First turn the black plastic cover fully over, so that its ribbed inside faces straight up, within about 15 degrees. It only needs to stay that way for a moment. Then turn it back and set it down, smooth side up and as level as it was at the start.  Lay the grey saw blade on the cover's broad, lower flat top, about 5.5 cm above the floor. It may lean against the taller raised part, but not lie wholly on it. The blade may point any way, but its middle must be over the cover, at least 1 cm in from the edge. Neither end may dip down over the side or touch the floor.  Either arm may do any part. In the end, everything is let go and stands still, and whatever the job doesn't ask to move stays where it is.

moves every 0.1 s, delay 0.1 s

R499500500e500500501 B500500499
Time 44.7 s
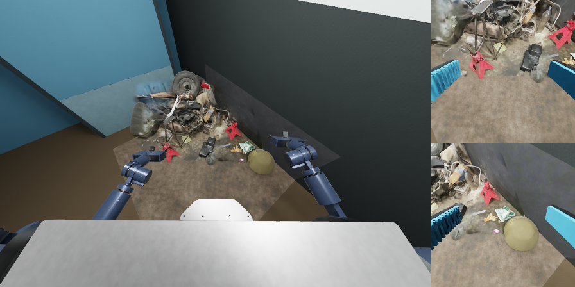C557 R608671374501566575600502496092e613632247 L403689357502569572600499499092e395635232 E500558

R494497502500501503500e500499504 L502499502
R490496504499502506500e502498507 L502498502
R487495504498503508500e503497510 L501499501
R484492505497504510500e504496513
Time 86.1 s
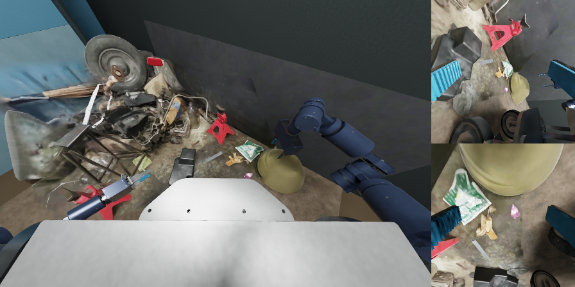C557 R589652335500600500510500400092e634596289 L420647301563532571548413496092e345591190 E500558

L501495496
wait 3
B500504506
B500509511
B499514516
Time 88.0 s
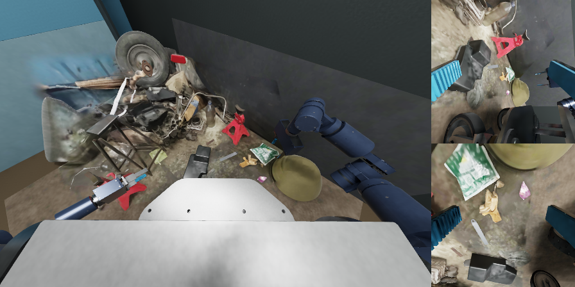C557 R589652335500600500510500400092e634596289 L420639299563532570549413497092e343584187 E500558

B499521522
B499521522
B499521522
B499521522
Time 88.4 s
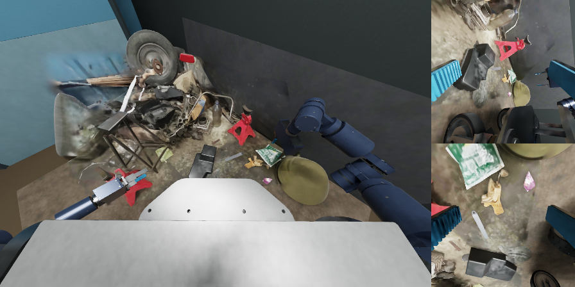C557 R589652335500600500510500400092e634596289 L420639299563532570549413497092e343584187 E500558

B498521522
B498521521
B498521521
B498520521
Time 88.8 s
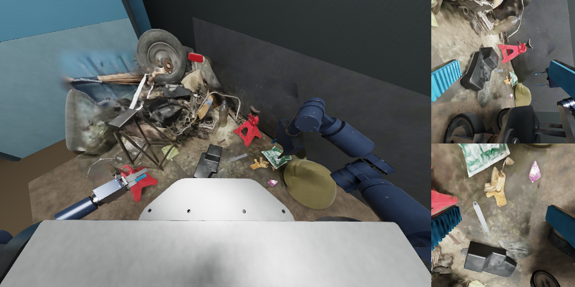C557 R589652335500600500510500400092e634596289 L420639299563532570549413497092e343584187 E500558

B498520521
B498520522
B498520522
B498521522
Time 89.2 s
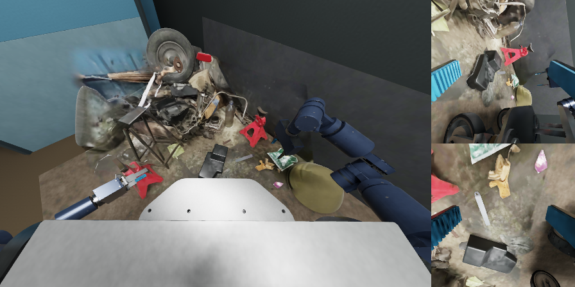C557 R589652335500600500510500400092e634596289 L420639299563532570549413497092e343584187 E500558

B498521522
B498521522
B497521522
B497521521
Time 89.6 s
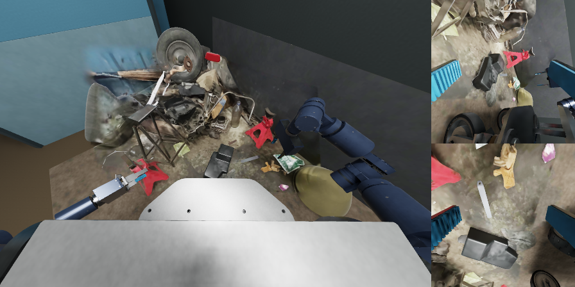C557 R589652335500600500510500400092e634596289 L420639299563532570549413497092e343584187 E500558

B497521521
B497521521
B497520522
B497520522
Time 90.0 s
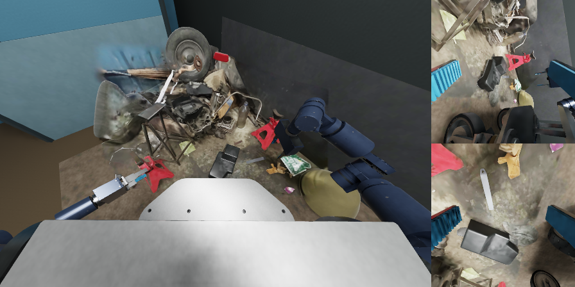C557 R589652335500600500510500400092e634596289 L420639299563532570549413497092e343584187 E500558

B497520522
B497520522
B497521522
B497521521
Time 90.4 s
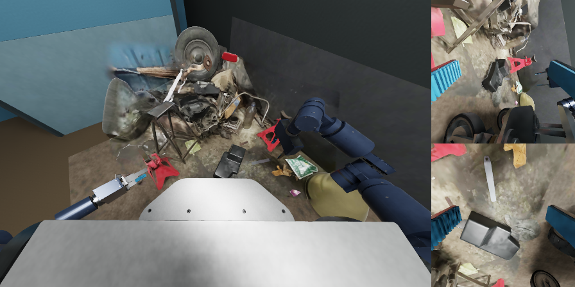C557 R589652335500600500510500400092e634596289 L420639299563532570549413497092e343584187 E500558

B497521521
B497521521
B497521522
B497521522
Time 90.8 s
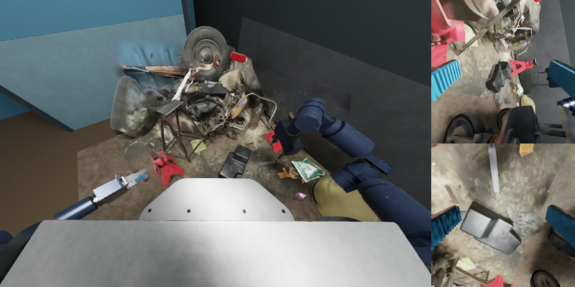C557 R589652335500600500510500400092e634596289 L420639299563532570549413497092e343584187 E500558

B497521522
B497521522
B497521522
B497520521
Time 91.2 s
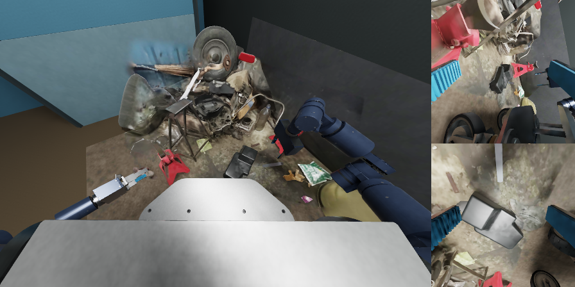C557 R589652335500600500510500400092e634596289 L420639299563532570549413497092e343584187 E500558

B497520521
B497520521
B497521522
B498516516
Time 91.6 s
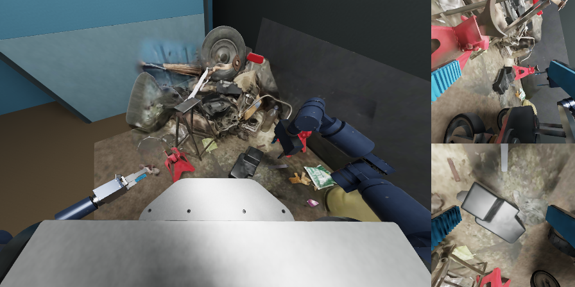C557 R589652335500600500510500400092e634596289 L420639299563532570549413497092e343584188 E500558

B498511511
B499507506
hold
hold
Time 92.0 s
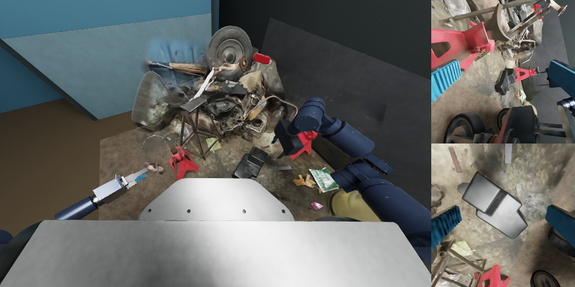C557 R589652335500600500510500400092e634596289 L420639299563532570549413497092e343584187 E500558

hold
hold
R520515500500501500460
R539530500500502500460
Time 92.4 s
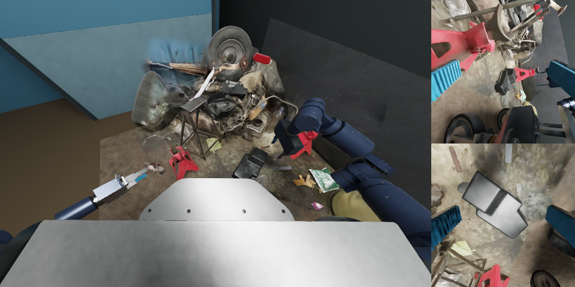C557 R590653335500600501510501400083e635596288 L420639299563532570549413497092e343584187 E500558

R548536499500503500475
R547537499500502500494
R545537498
R543537498499502500500
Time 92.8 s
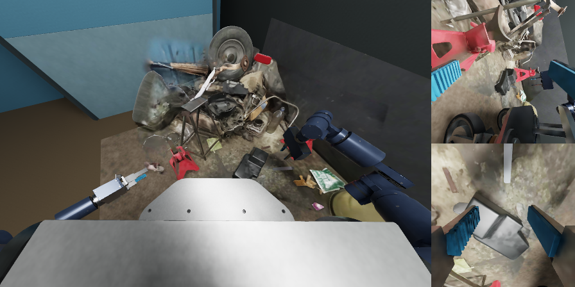C557 R608667335500600501508501400052e645600278 L420639299563532570549413497092e343584187 E500558

R539539499
R535541499
R530542499
R527542499
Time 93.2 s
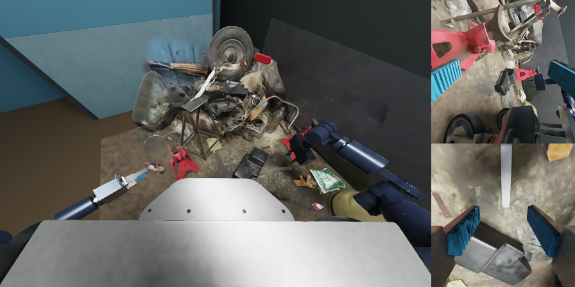C557 R624684335500600500506500400051e649602271 L420639299563532570549413497092e343584187 E500558

R524542498
R523542498
R513524499
R502507500
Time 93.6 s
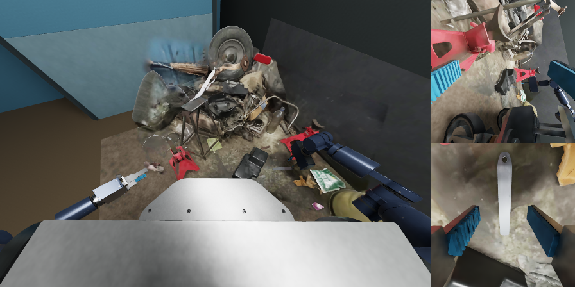C557 R635700334501600500506500400051e648605269 L420639299563532570549413497092e343584187 E500558

hold
hold
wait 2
R497514500500501500500
R493527501
